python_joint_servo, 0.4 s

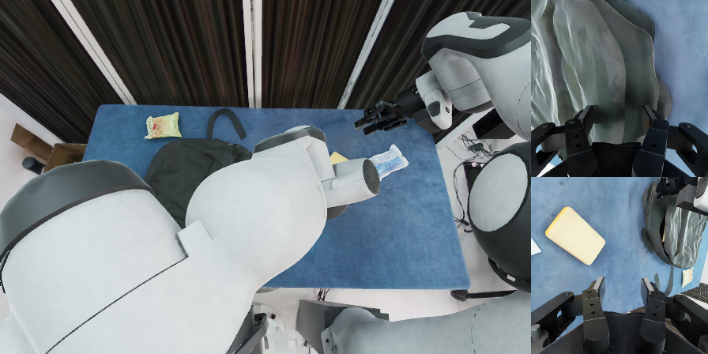R joints -4 14 -11 -119 41 108 89, 521 -249 187, -11 64 -76, -11 76 64, 43. L joints -71 18 21 -134 23 125 -104, 335 -11 75, 8 55 -83, -11 -83 -55, 54. Camera 95 11 844, 37 0 -93, 5 -100 2
right.servo_j([-0.074, 0.253, -0.185, -2.074, 0.715, 1.892, 1.555])
right.gripper.move(0.043)
left.servo_j([-1.232, 0.312, 0.373, -2.330, 0.398, 2.180, -1.809])
left.gripper.move(0.054)

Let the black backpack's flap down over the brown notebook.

right.servo_j([-0.074, 0.253, -0.185, -2.074, 0.716, 1.892, 1.555])
left.servo_j([-1.232, 0.316, 0.344, -2.280, 0.359, 2.140, -1.806])
